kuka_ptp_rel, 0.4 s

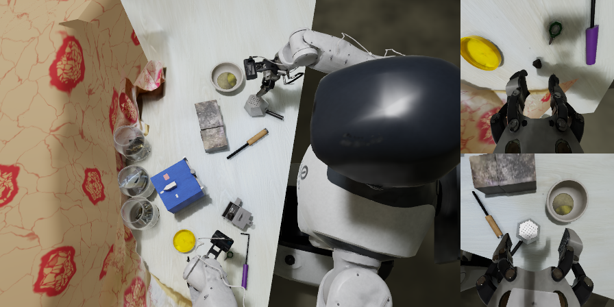R joints -125 -54 129 -129 -37 -21 65, 294 -394 143, 54 20 -82, 35 -94 1, 100. L joints -7 -30 33 -111 55 -44 -39, 318 288 74, 0 0 -100, -94 35 0, 41. Camera 269 191 1206, 6 -27 -96, -98 -20 0

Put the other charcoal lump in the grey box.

R: GRIP(100.4)
L: PTP_REL {A1 -2.92, A2 -1.00, A3 3.87, A4 0.07, A5 -0.24, A6 1.43, A7 1.56}
L: GRIP(41.5)
